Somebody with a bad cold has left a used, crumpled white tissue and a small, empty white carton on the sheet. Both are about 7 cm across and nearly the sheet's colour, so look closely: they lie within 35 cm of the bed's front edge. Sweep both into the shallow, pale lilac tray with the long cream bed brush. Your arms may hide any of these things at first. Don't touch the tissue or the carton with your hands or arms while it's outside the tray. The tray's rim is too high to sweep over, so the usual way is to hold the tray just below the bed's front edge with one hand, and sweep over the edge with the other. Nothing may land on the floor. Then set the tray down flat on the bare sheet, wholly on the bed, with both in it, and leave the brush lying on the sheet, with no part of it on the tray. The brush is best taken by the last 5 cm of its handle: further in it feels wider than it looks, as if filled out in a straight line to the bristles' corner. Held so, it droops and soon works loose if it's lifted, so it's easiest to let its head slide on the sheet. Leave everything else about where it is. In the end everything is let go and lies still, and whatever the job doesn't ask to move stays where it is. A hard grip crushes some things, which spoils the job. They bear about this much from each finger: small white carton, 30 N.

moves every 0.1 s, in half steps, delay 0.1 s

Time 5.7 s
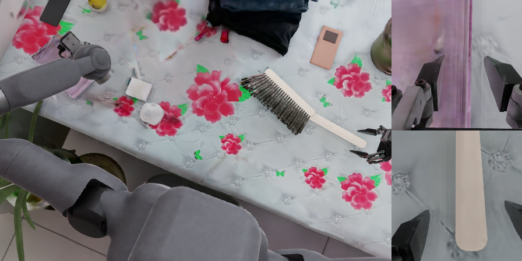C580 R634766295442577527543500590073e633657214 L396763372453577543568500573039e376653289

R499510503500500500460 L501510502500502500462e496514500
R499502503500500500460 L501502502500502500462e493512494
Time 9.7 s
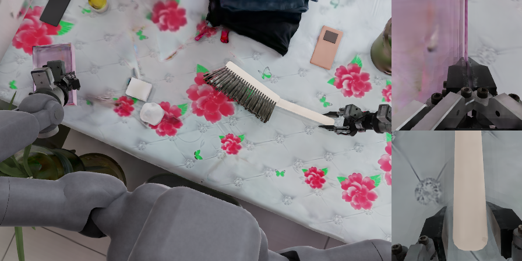C580 R607768313438577517527500596038e630657231 L402747347495576564600500507003e386615251

R443498535501490502490 L504504449500534500498
R443500535500492500490 L502504450498534501498
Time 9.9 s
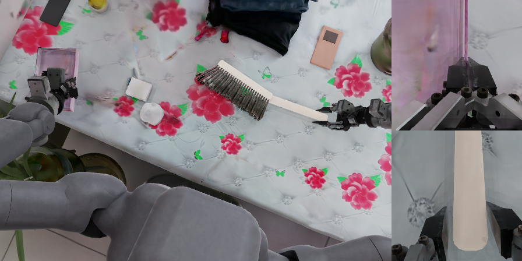C580 R602768317437577515523500597038e629657234 L404747342505576565600500493003e389612249

R445500536500492500490 L499500453498534501498
R443498535500492500490 L499500453500534500498
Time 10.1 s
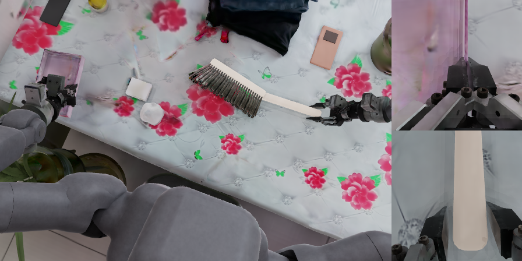C580 R596768320437577513521500598038e627657238 L405747337514576563598500479003e391610247

R445498536500494500490 L498502451501534502498
R444498537501494502490 L500502451499534503498
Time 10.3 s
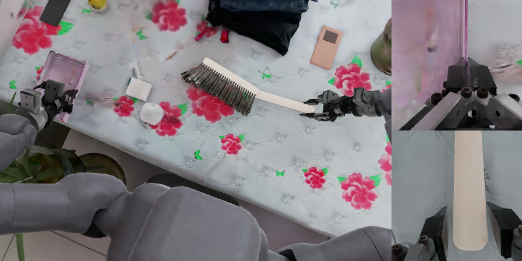C580 R591768323437577512519500598038e625657242 L406747332522576561594500466003e393608246

R443500535501492502490 L502502450498534501498
R445500534500494500490 L502502450500534500498
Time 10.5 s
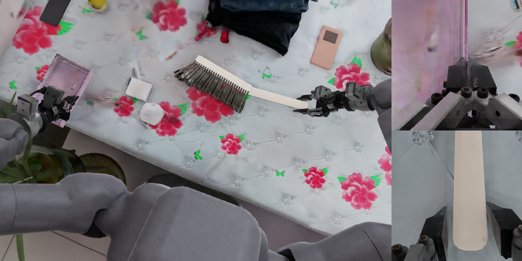C580 R587768326436576511517501599038e624657245 L407747328528576558590500456003e393608246

R445498536502494499490 L501502448500534500498
R443498535 L505502447500534500498
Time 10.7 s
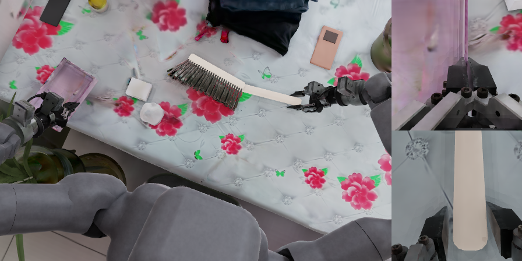C580 R580768330436577509514501599038e621657250 L409747321538576553581500442003e394607246

R443498535500496500490 L507502446501534502498
R442498533501494502490 L510502443499534503498e485514461
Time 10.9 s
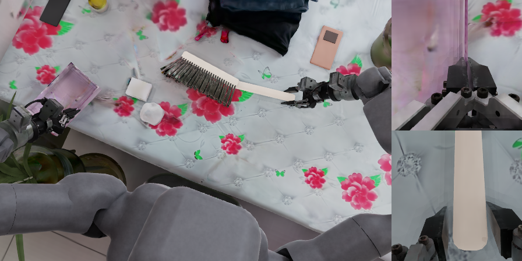C580 R575768333436577508513500599038e619657253 L410747315544576548573501431003e393608245

R443498535 L512502442498536501498e480520448
R445500534500496500490 L512496448502534499498
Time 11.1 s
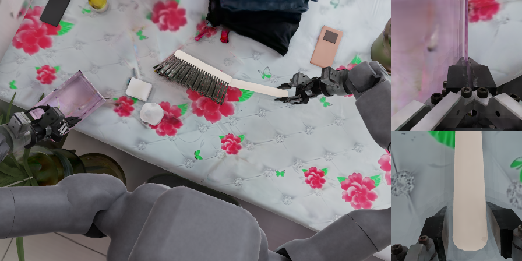C580 R569768336436576507511500599038e617657257 L411748308550577540562500422003e392609242

R445498534 L512498444502534499498
R443498535500496500490 L515500438500536500498e484520455
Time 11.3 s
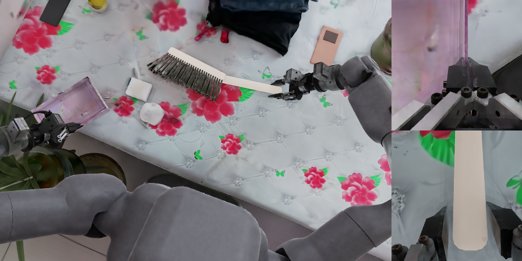C580 R564768339436577506510500599038e614658260 L413748302555577534552501414003e391610238

R443498535 L515500438500536500498e482526443
R442498533501496502490 L518498446504532499498
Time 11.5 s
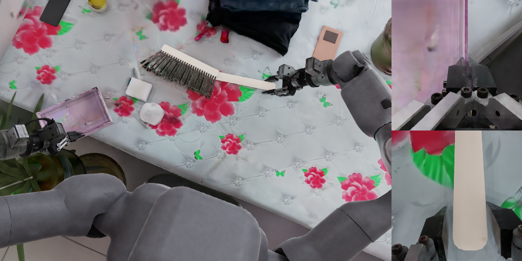C580 R558768343436577505509501600038e612658264 L415748295559577525539500408003e390612235

R441500531503494501490 L520500441502532499498
R440500523 L522500436499532498498e492522452
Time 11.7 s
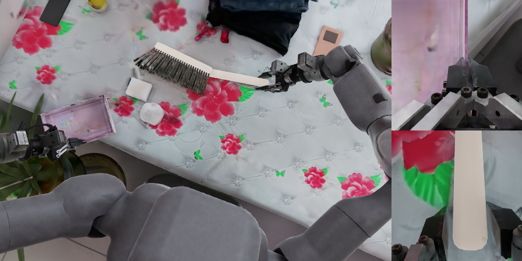C580 R553768346436576505508500600038e609659267 L416748289561577518527501404003e389614230

R437498514500496500490 L522498436499534498498e489528440
R440498489 L523498444502532499498
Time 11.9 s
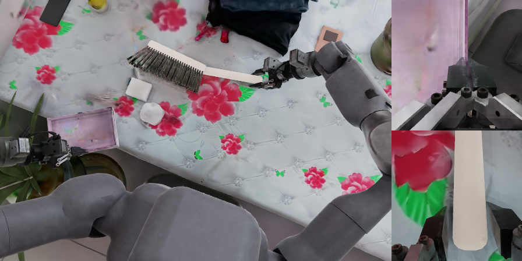C580 R548768348436577504507500600038e606659270 L418748281563577510515500401003e388615226

R441500469 L524498441502532499498
R455500451500496500490 L527498436499532498498e497526449
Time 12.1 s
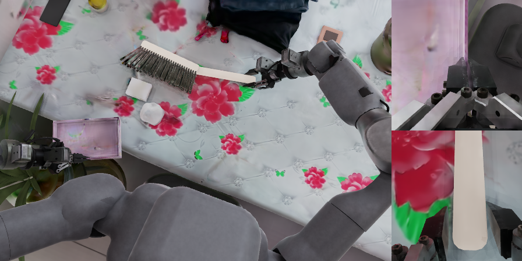C580 R541768347436576504506500600038e605658270 L421748275564577502503501400003e388617222

R467498444 L524500435499532498498e496534439
R475500441 L527500442502532499498
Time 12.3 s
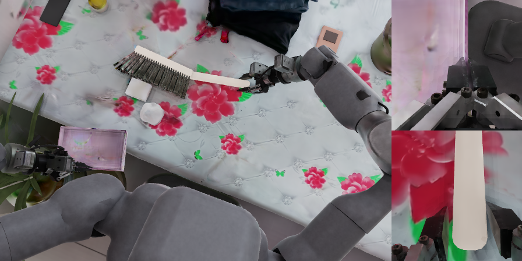C580 R538768344436576504505499600038e606657269 L422748269564577496493500400003e388619219

R477500440 L525500439502532499498
R479500440498496501490 L526512440501530497498e491540456
